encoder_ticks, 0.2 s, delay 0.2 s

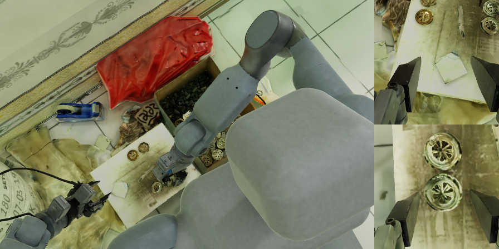R joints 5 84 -99 94 67 -33 5, 197 137 111, -11 35 -93, 98 17 -5, 52. L joints 43 5 47 -102 -37 -19 27, 245 327 229, 22 -61 -76, -94 -33 0, 49. Camera 16 158 1479, 23 -12 -97, -46 -89 0
2104,3004,917,3123,2806,1676,2104,52,2540,2106,2588,886,1623,1832,2361,49

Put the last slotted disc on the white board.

2152,2976,938,3193,2834,1648,2113,53,2540,2106,2588,886,1623,1832,2361,50
